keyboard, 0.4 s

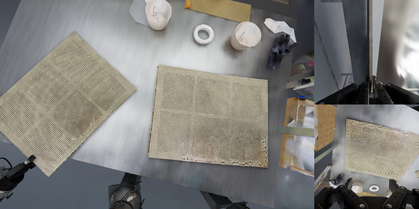R 437 263 -152, -3 87 49, -100 2 -9, 88. L -598 678 -199, 68 -1 74, 0 -100 0, 9. Camera 686, 4 99 11, 100 -4 0

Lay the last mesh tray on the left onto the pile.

L> a6 s22 x8
